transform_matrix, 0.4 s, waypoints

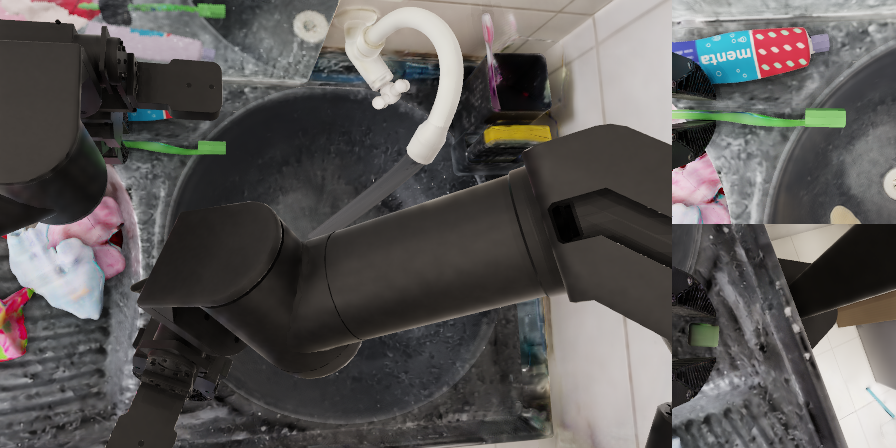R 197 39 25, -34 12 -93, 38 92 -2, 36. L 484 108 13, 1 -3 -100, -100 1 -1, 19. Camera 286 -5 726, 12 -21 -97, -4 -98 20
right matrix: -0.859 0.383 -0.341 0.197 0.364 0.924 0.119 0.039 0.361 -0.022 -0.932 0.025; gripper: 0.036
left matrix: -0.013 -1.000 0.006 0.484 -1.000 0.013 -0.027 0.108 0.027 -0.007 -1.000 0.013; gripper: 0.019

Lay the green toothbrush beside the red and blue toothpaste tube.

right matrix: -0.858 0.383 -0.342 0.192 0.365 0.923 0.120 0.038 0.362 -0.021 -0.932 0.089; gripper: 0.060
left matrix: -0.011 -1.000 0.004 0.476 -1.000 0.011 -0.024 0.109 0.024 -0.004 -1.000 0.073; gripper: 0.059
